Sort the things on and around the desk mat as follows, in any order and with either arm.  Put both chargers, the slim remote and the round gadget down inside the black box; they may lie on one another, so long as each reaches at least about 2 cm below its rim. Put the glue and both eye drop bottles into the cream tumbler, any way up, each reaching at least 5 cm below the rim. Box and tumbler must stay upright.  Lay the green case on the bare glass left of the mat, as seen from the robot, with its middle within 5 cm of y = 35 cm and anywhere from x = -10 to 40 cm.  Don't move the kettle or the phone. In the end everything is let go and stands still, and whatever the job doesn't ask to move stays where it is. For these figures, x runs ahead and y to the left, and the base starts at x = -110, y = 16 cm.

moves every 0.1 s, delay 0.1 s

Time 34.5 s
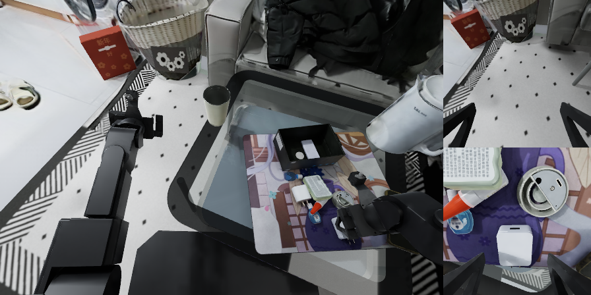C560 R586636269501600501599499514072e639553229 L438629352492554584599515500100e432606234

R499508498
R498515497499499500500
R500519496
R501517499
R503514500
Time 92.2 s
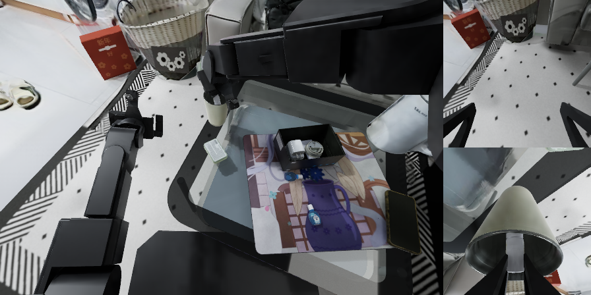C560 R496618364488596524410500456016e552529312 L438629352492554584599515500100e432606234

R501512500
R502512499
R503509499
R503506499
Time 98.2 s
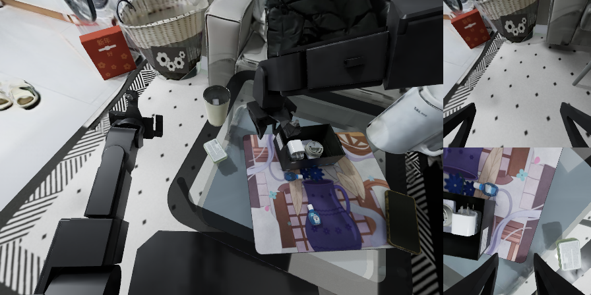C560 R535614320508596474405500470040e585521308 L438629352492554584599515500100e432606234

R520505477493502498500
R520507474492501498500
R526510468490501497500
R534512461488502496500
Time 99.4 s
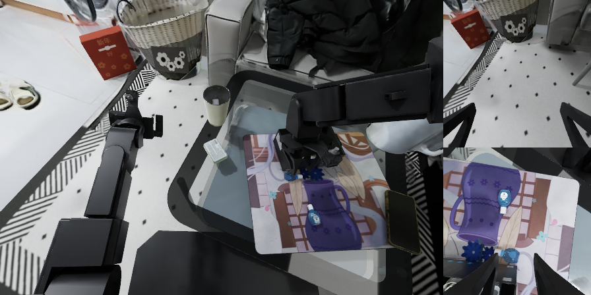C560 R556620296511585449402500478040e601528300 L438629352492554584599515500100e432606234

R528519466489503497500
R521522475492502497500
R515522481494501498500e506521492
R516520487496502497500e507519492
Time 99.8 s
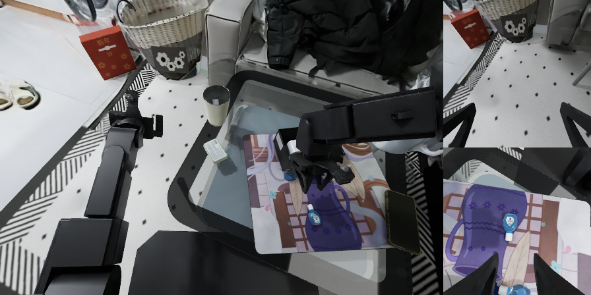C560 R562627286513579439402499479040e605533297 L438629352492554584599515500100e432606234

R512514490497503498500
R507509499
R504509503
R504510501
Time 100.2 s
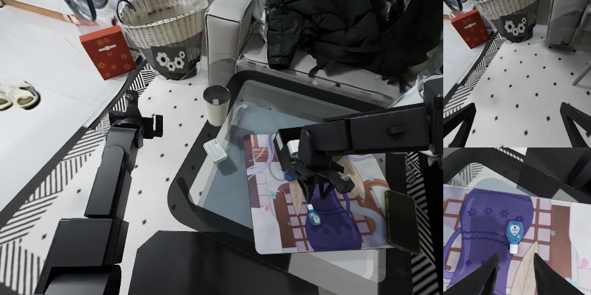C560 R565631284512577437402500481040e606537295 L438629352492554584599515500100e432606234

R503510500
R502509500
R502509501
R502509500
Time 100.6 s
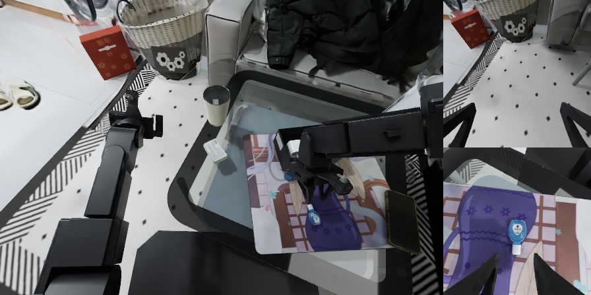C560 R566634283512576437402500482040e606540295 L438629352492554584599515500100e432606234

R502506500e501508497
R500504500e501507497
hold
hold
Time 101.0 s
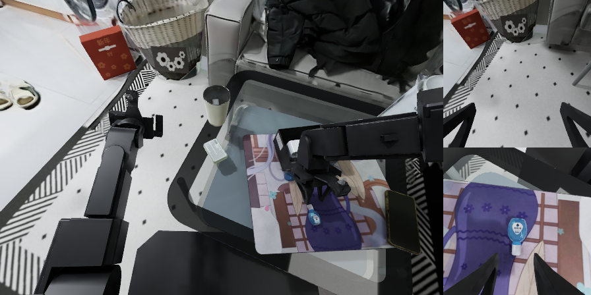C560 R565636283512577437402500481040e606541294 L438629352492554584599515500100e432606234

R502500501
R502500501
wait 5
R501503499499501500500
R501505498499502500500
R501507495499503500500
R500507493499503500500
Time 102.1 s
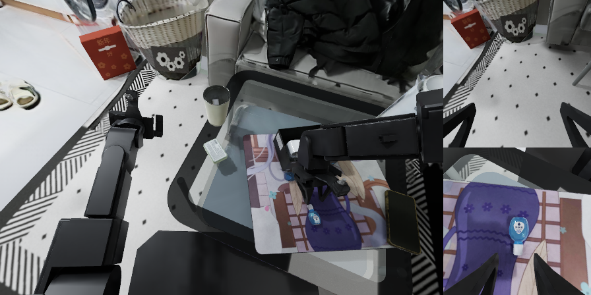C560 R566638283511577437401501483040e606542294 L438629352492554584599515500100e432606234

R499505495
R499505495
R499507496500502501500
R499508494
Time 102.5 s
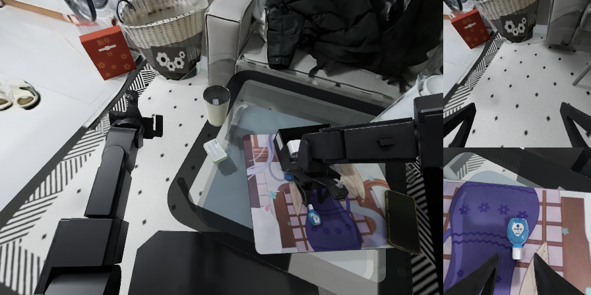C560 R566640282510577437401501485041e606544293 L438629352492554584599515500100e432606234

R500507493
R500507495
R500507496
R500507496
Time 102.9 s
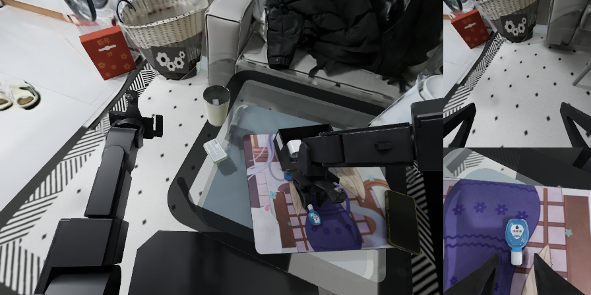C560 R567642281510577437401501486041e606546292 L438629352492554584599515500100e432606234

R499507496
R499506496
R500504496e502507496
R499502497e502505497
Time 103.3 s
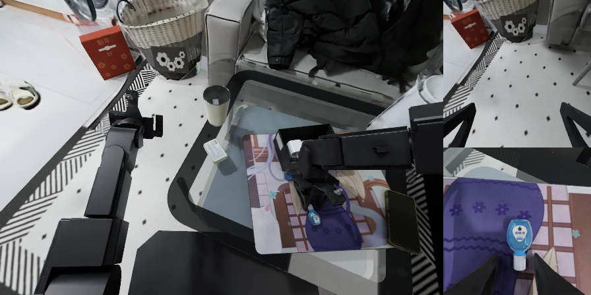C560 R567644281510577437401501486041e606548292 L438629352492554584599515500100e432606234

R498501497
R500500500
hold
hold
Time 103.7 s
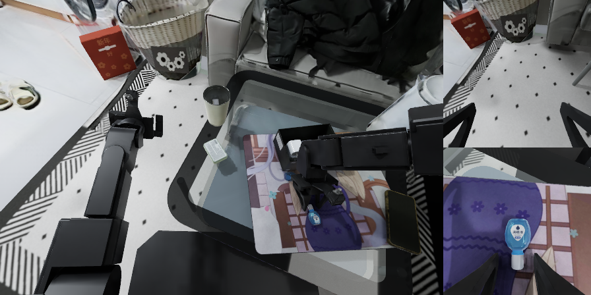C560 R567644281509577436401500486040e606548291 L438629352492554584599515500100e432606234

hold
hold
R500500500500500500460
R500500500501500499460
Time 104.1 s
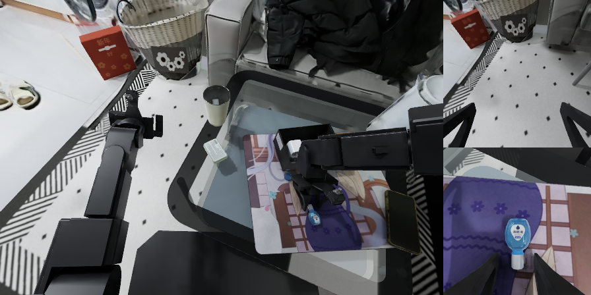C560 R567644281509577436401500486027e606548291 L438629352492554584599515500100e432606234

R500500500501500499474
R500500499500500500488
R500500499500500500488
R500500499500500500488
R499488499
R499476500
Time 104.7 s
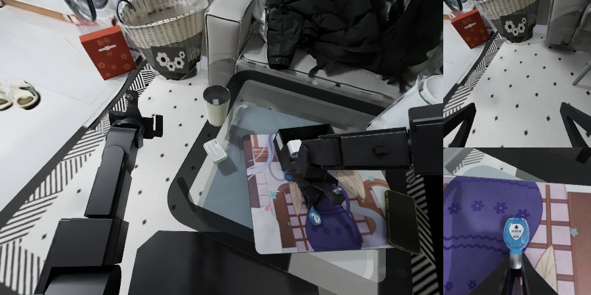C560 R567644281510577437401502487013e606546292 L438629352492554584599515500100e432606234

R490461506502497502490
R487453512504496502490
R475455521507494504490
R467460527509492505490
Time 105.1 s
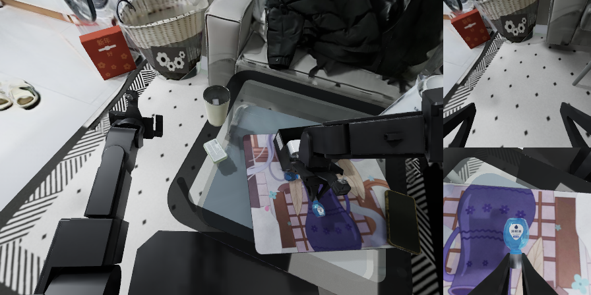C560 R564630287511580441401503484013e606539294 L438629352492554584599515500100e432606234

R466469527508492504490
R465475525508491504490
R469479523508492504490e477479517
R480484515505494503490e484481512
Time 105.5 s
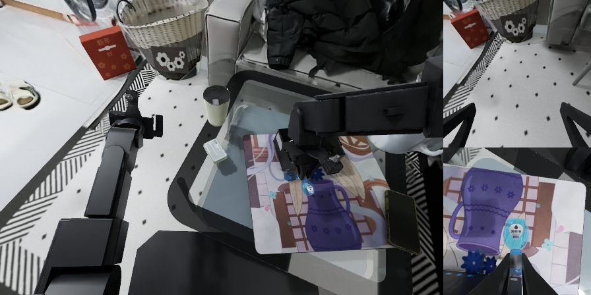C560 R553621298511587452402501479013e602532299 L438629352492554584599515500100e432606234

R482483516505494501490
R482486515505494501490
R476484519506493501490
R482485518506494501490
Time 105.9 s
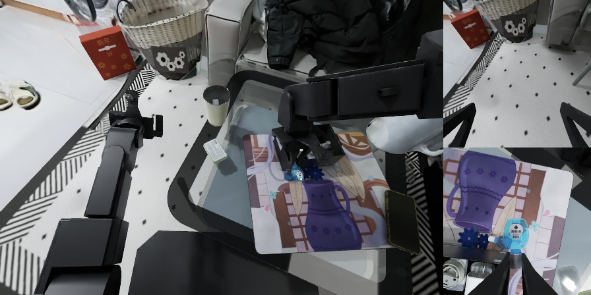C560 R546615305512590458404500472013e597526302 L438629352492554584599515500100e432606234

R482486520506495502490
R480484522506495502490
R474479529508495503490e477477510
R478482522507496502490e480479508
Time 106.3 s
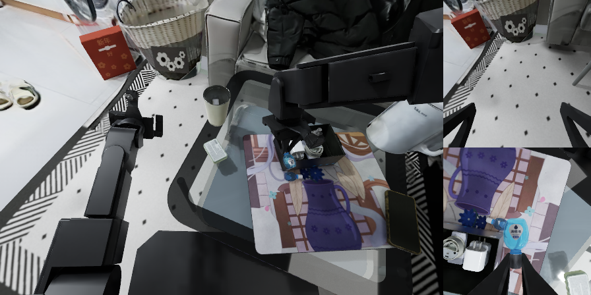C560 R539610313511593466406499467013e592522305 L438629352492554584599515500100e432606234

R483484521506496501490
R482488520506495501490
R477485525507494502490
R482486518506495502490
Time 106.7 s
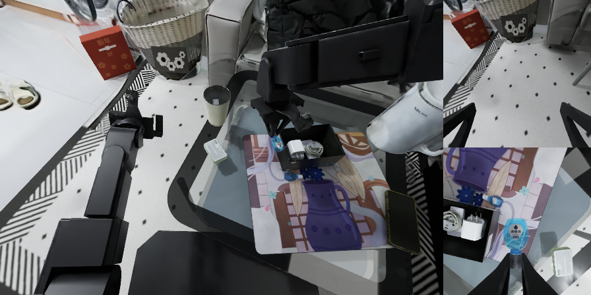C560 R532605321511596473408500461013e586517308 L438629352492554584599515500100e432606234

R482487521506497502490
R479489524507495503490e481487505
R474487527508495503490e477486505
R474486527507495502490
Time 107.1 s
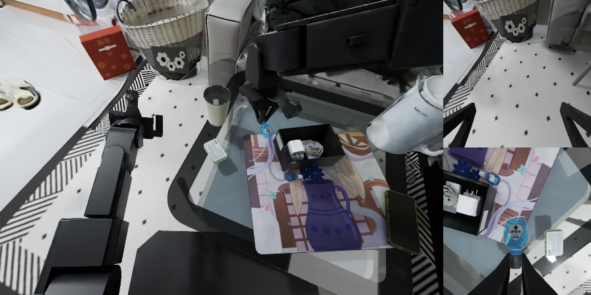C560 R525600330508598482410499456013e580514309 L438629352492554584599515500100e432606234

R476493528507495503490
R481496523507496502490
R478497522506496503490
R474498525507495504490
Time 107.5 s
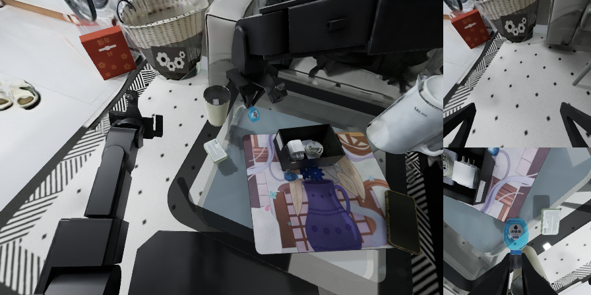C560 R518599339505599490413500451013e573512311 L438629352492554584599515500100e432606234

R479498520506497502490
R480502516504497502490
R478505519505495504490
R474506524506495504490
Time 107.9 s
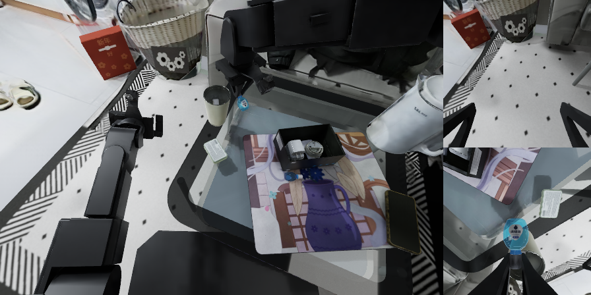C560 R511599348501600499416500446013e567513312 L438629352492554584599515500100e432606234

R474506523505496504490
R483504515504498502490
R487504512503498502490
R486504512503497502490
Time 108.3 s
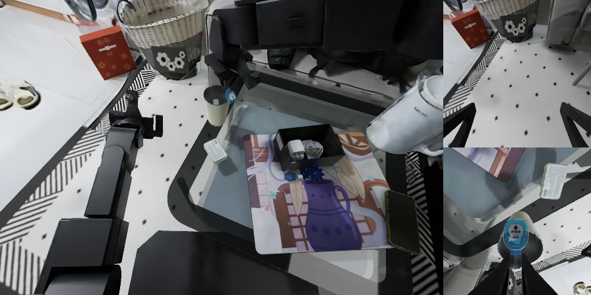C560 R505600355497600505418500442013e561516313 L438629352492554584599515500100e432606234

R484505512503498502490
R485504507502498502490
R488503506502498502490
R490502506502498501490
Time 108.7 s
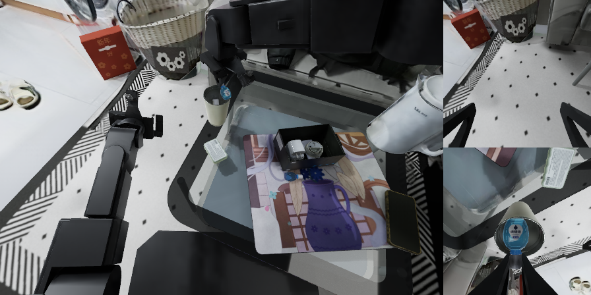C560 R501601360494600508419500441013e558518313 L438629352492554584599515500100e432606234

R490502505502498501490
R488502503502498501490
R489502502501498501490
R489502503501497501490
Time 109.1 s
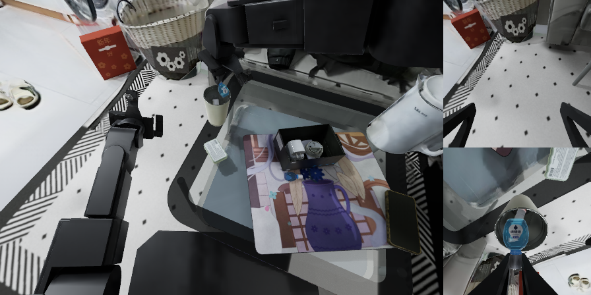C560 R499602362493599510420501440013e556519313 L438629352492554584599515500100e432606234

R490502503
R493502501
R494501498
R494501497
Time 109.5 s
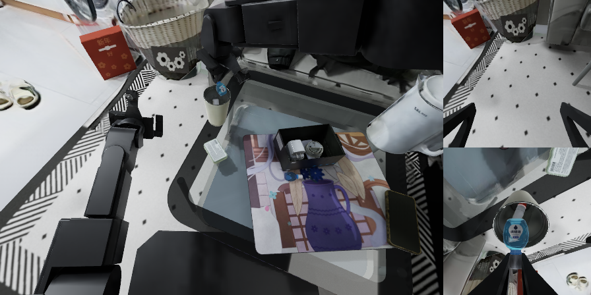C560 R498602364493599510421501439013e554519313 L438629352492554584599515500100e432606234

R494501497
R494501497
R494501497
R494501497
R495500497
R497500498
hold
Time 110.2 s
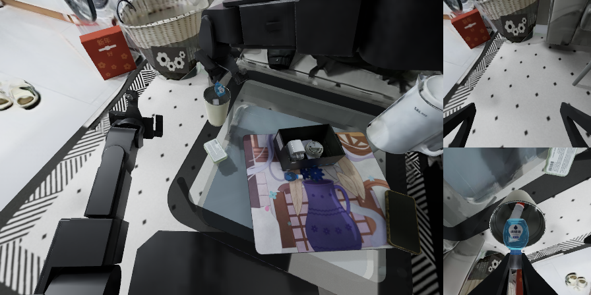C560 R497602363493599511421501439013e554520313 L438629352492554584599515500100e432606234

hold
R499503499
R499506499
R499509498500500501490
R500509499
R502508500
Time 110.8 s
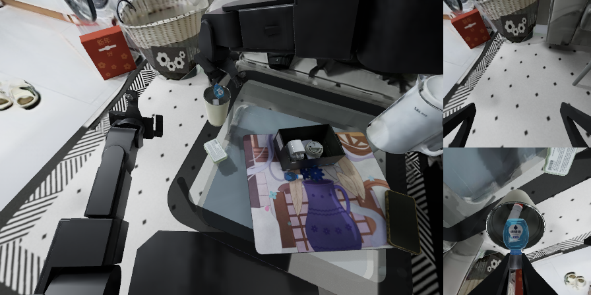C560 R496605363491599511421500438013e554521313 L438629352492554584599515500100e432606234

R502506501
R502507502
R502508501
R501509500
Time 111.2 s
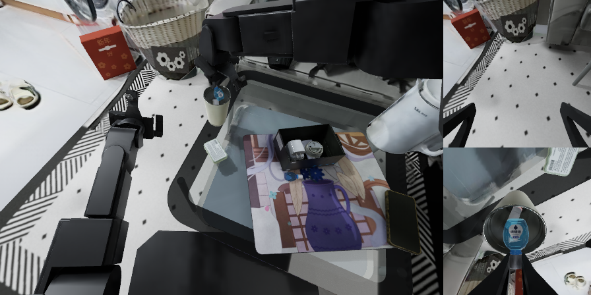C560 R496607363491599511421500439013e553523313 L438629352492554584599515500100e432606234

R502509501
R502510501
R503510501
R504508500
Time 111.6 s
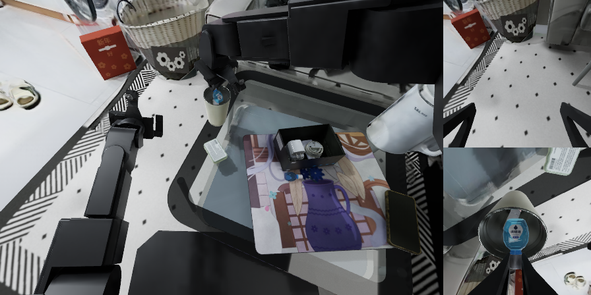C560 R496610363490599511421499439013e553525313 L438629352492554584599515500100e432606234

R503508501
R503509502
R503511501
R504511500
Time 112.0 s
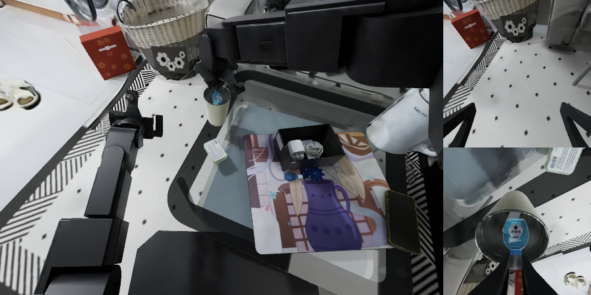C560 R495612363490599511421499439013e552526313 L438629352492554584599515500100e432606234

R505511500
R505511501
R505510501
R505510500e500509499
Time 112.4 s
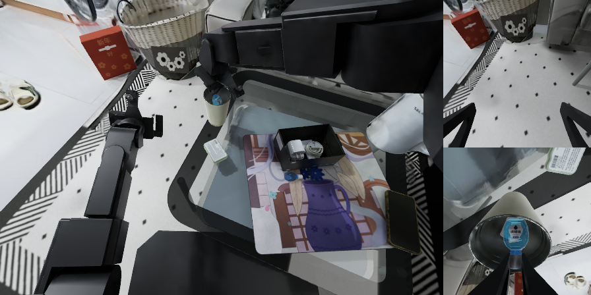C560 R495615363489599511421498439013e551529312 L438629352492554584599515500100e432606234

R506510500e501509499
R503512498
R503508502
R502506504
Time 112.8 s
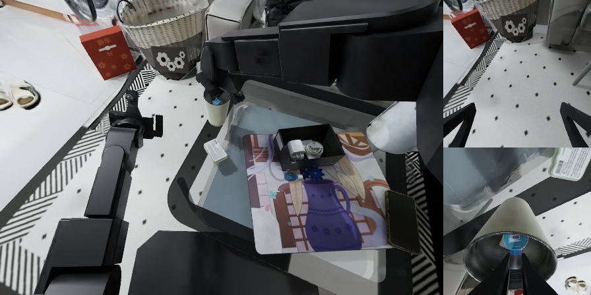C560 R497619362491599510421500438013e551532312 L438629352492554584599515500100e432606234

R501507502
R501507500
R501508500
R502508501
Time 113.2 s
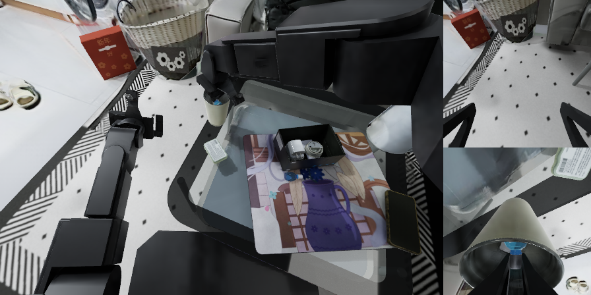C560 R496621363491599511421500438013e550533312 L438629352492554584599515500100e432606234

R502508501
R503509501
R503510501
R503508501
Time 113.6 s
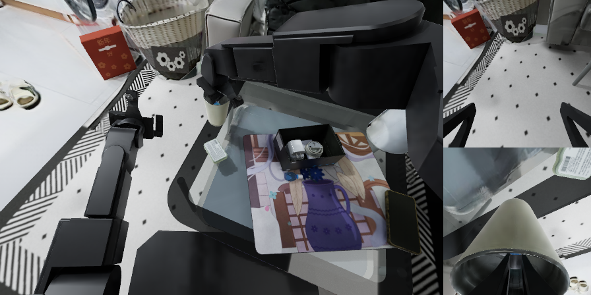C560 R496623363491599511421499439013e549535311 L438629352492554584599515500100e432606234

R503505500
R503502501
R503501501
R503501501
R503501501
R503501501
R503502501
R503501501
R503501501
R502501501
R502501501
R502501501
R502501500
R502501500
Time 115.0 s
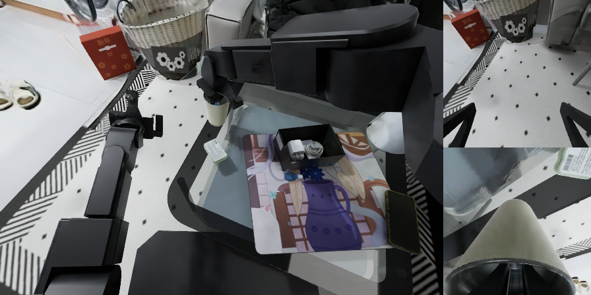C560 R496624363491599511421499439013e548536311 L438629352492554584599515500100e432606234

R502501500
R502501500
R502501500
hold
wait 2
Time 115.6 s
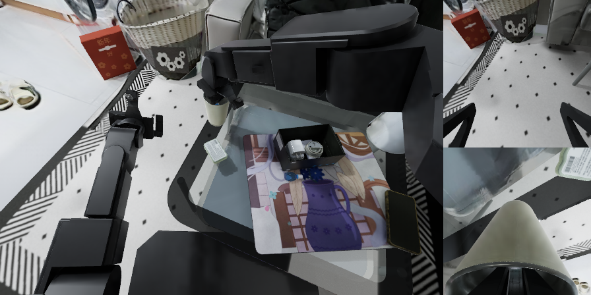C560 R497625363491599511421500439013e548536311 L438629352492554584599515500100e432606234

hold
R500500500500500500514
R500500500500500500511
R500500500500500500510
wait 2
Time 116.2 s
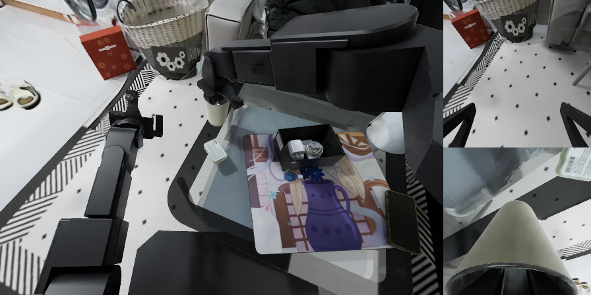C560 R497625363491599511421500439022e548536311 L438629352492554584599515500100e432606234

hold
R500488500
R500475500
R499460500
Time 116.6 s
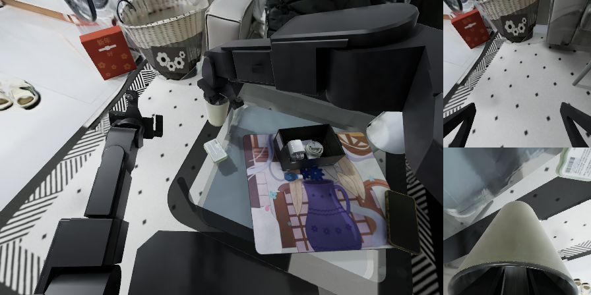C560 R496622362493599511421501438022e549533312 L438629352492554584599515500100e432606234

R498452500
R510455496498506501500
R515457491495512502500
R517470484493514502500
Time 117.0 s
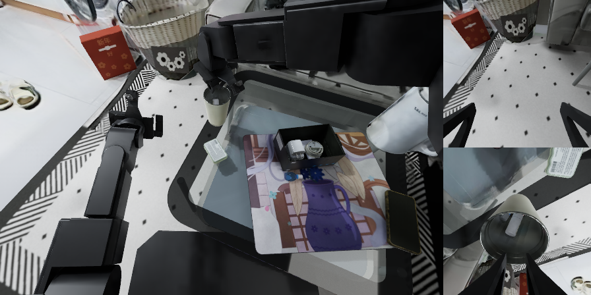C560 R498606361496599509416502445022e554524313 L438629352492554584599515500100e432606234

R518482481493516502500
R519494478491516502500
R520498479491517502500
R520500481492518503505
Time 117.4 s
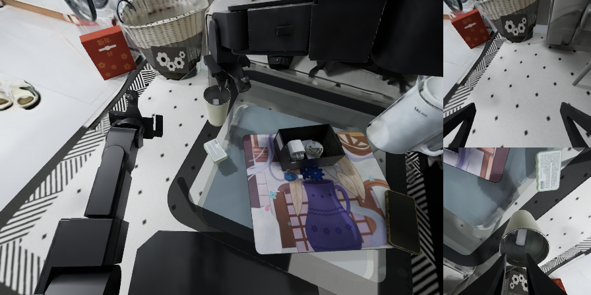C560 R506603355499600501405499468022e562521313 L438629352492554584599515500100e432606234

R520503479491518504505
R520506477491518504500
R520505478491518504500
R519503479491517505500
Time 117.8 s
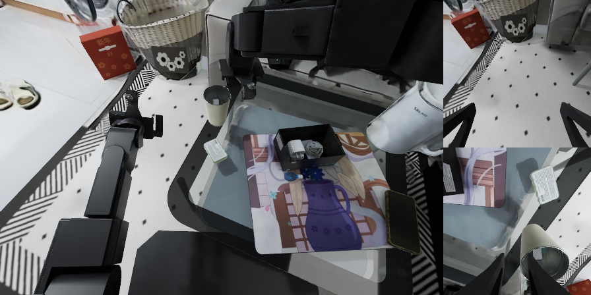C560 R514605347496600491400496494027e570524311 L438629352492554584599515500100e432606234

R520502481492518506500
R521503481492519506500
R520503479492518507500
R519502480493518507500
